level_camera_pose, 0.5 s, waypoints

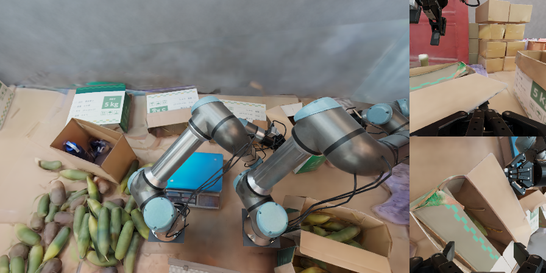R 615 920 598, -51 82 25, -75 -57 35, 88. L 441 1015 519, 89 31 -33, -35 -1 -94, 0. Camera 1272, -1 86 51, 100 1 0
R654730400449582525425443535088 L610754380589531467465499406000

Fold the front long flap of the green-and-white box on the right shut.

R662723399449582525426443535088 L613747386589538474472500404000
